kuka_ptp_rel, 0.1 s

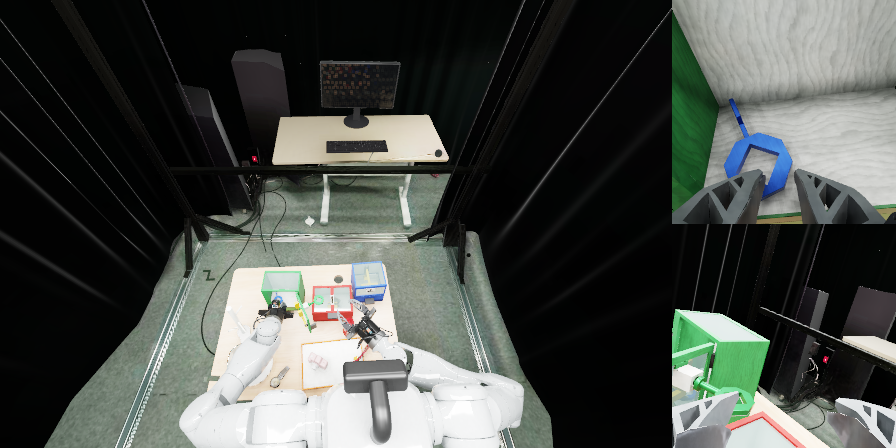R joints -78 -44 25 -117 17 -5 -28, 380 32 238, 77 64 -2, 63 -74 25, 55. L joints 85 -35 -52 -91 -56 12 19, 487 325 61, 79 -2 -61, -10 -99 -11, 17. Camera -57 72 1274, 64 -1 -77, -3 -100 -1

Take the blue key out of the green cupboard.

R: GRIP(55.3)
L: PTP_REL {A1 -0.39, A2 -0.40, A3 0.19, A4 0.69, A5 0.21, A6 -0.04, A7 -0.33}
L: GRIP(15.8)
